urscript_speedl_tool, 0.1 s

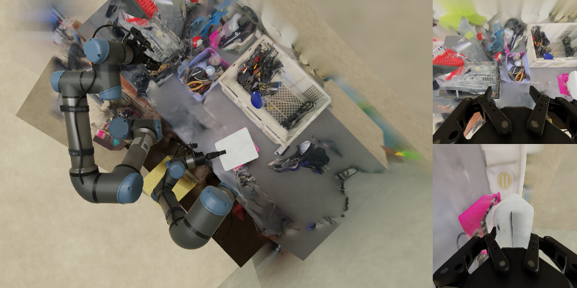R 39 1267 -12, 95 14 27, 13 -99 6, 67. L -274 976 405, 35 88 31, 69 -2 -72, 88. Camera 1400, 0 100 3, 100 0 0

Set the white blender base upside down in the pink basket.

speedl(in_tool([-0.001, -0.012, 0.002, 0.00, 0.00, 0.00]), a=5) # right
rq_move(169) # right
speedl(in_tool([0.000, 0.000, 0.000, 0.00, 0.00, 0.00]), a=5) # left
rq_move(0) # left
